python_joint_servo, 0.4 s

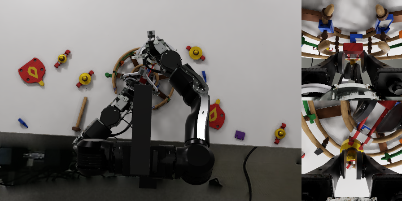R joints 59 -1 -69 44 63 -28 -69, 405 0 90, 17 1 -99, -13 99 -2, 16. L joints -11 -15 41 91 -18 13 34, 344 22 70, 73 -31 -61, 38 93 -2, 34. Camera 10 -17 1560, 15 1 -99, 7 -100 0
right.servo_j([1.037, -0.014, -1.206, 0.776, 1.104, -0.494, -1.211])
right.gripper.move(0.016)
left.servo_j([-0.184, -0.267, 0.720, 1.584, -0.318, 0.227, 0.593])
left.gripper.move(0.034)

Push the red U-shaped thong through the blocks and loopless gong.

right.gripper.move(0.013)
left.servo_j([-0.155, -0.286, 0.720, 1.612, -0.312, 0.236, 0.591])
left.gripper.move(0.033)
